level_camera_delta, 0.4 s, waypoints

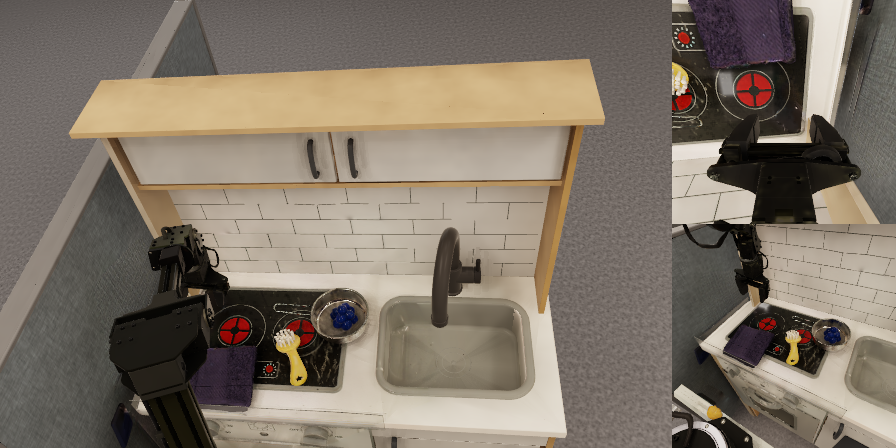R -323 789 586, -12 99 8, -99 -13 11, 56. Camera 882, -10 74 67, 99 13 0

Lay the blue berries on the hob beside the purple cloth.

R543497500499487496500
